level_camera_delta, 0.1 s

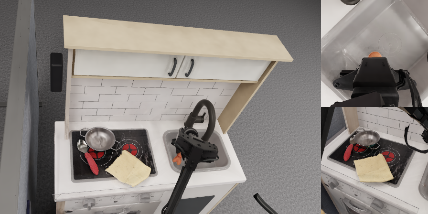R 328 912 615, 18 97 18, 86 -7 -50, 17. Camera 891, 20 73 66, 97 -26 0

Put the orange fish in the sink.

R509523504500501500483
